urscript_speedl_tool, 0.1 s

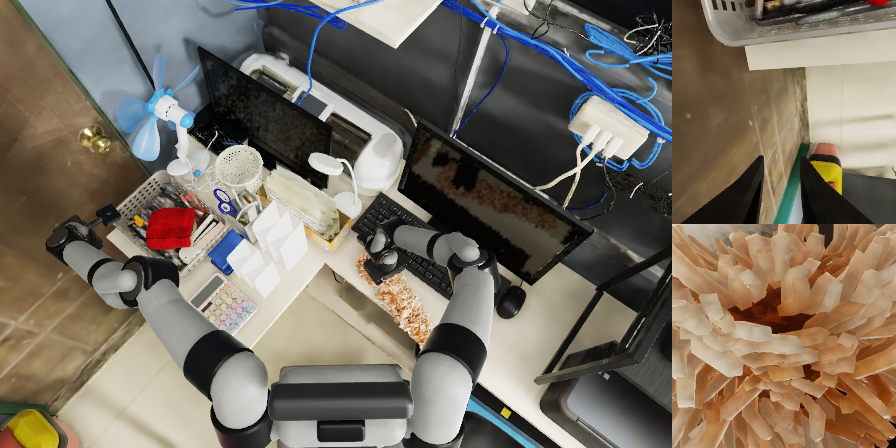R 112 1249 387, -1 99 -15, 84 9 53, 47. L -652 1093 432, -19 96 21, 66 28 -70, 24. Camera 1270, -1 91 41, 100 2 0

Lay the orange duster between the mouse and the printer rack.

speedl(in_tool([-0.002, -0.005, -0.001, 0.03, 0.01, 0.00]), a=5) # right
rq_move(249) # right
speedl(in_tool([0.000, 0.000, 0.000, 0.00, 0.00, 0.00]), a=5) # left
rq_move(185) # left
